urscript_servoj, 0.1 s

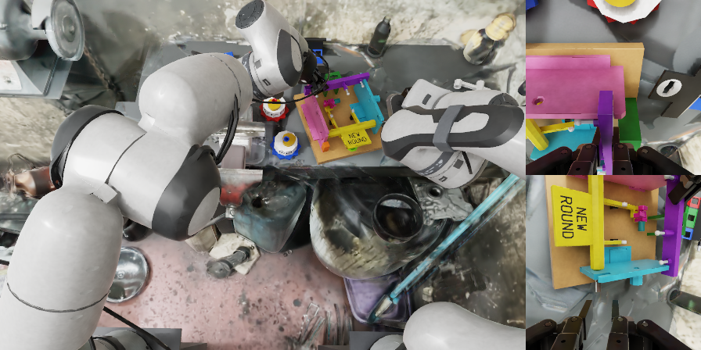R joints -55 19 51 -146 15 189 -132, 579 -341 126, 53 13 -84, 81 23 54, 24. L joints -30 51 0 -78 -45 146 -103, 691 -159 100, 16 -54 -83, 96 28 0, 13. Camera 72 -2 922, 39 0 -92, 2 -100 1
servoj([-0.9606, 0.3355, 0.8843, -2.5439, 0.2658, 3.3006, -2.3039]) # right
rq_move(186) # right
servoj([-0.5243, 0.8833, 0.0046, -1.3595, -0.7887, 2.5471, -1.7962]) # left
rq_move(217) # left

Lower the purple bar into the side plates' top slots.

rq_move(185) # right
servoj([-0.5179, 0.8996, -0.0089, -1.3548, -0.7999, 2.5675, -1.7738]) # left
rq_move(255) # left
